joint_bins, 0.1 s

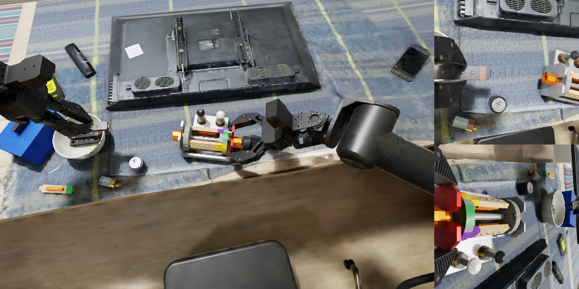R joints -41 -60 50 -120 -50 37 29, 449 -54 60, 23 75 -62, 96 -29 0, 88. L joints -87 61 -75 -81 13 17 -90, 517 314 155, 4 -34 -94, -100 7 -7, 21. Camera 184 30 691, 38 -7 -92, -17 -98 0

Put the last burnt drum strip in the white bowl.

128 128 128 128 128 128 128 113 134 128 131 137 125 120 130 0
